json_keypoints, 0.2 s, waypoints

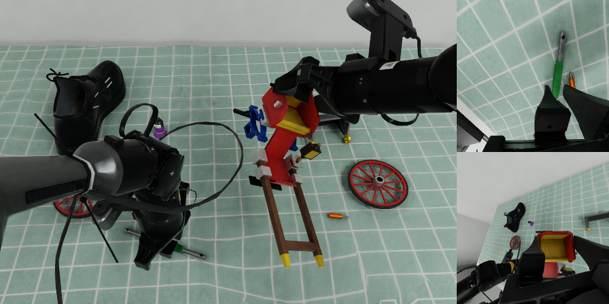R 400 -57 232, 58 56 -59, 18 -79 -58, 72. L 272 144 21, -1 1 -100, 94 -35 -1, 26. Camera 12 52 577, 63 -1 -77, -1 -100 1
{"right": {"points": [330.9, -125.2, 302.9, 392.0, -20.9, 259.1, 409.0, -94.0, 205.7]}, "left": {"points": [273.8, 143.5, 141.2, 294.2, 136.3, 20.9, 250.8, 152.3, 21.5]}}

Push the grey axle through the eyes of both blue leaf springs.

{"right": {"points": [330.5, -124.5, 303.1, 395.5, -36.1, 248.1, 405.0, -77.1, 217.9]}, "left": {"points": [273.1, 144.6, 132.9, 294.7, 136.5, 13.0, 252.1, 152.2, 12.8]}}
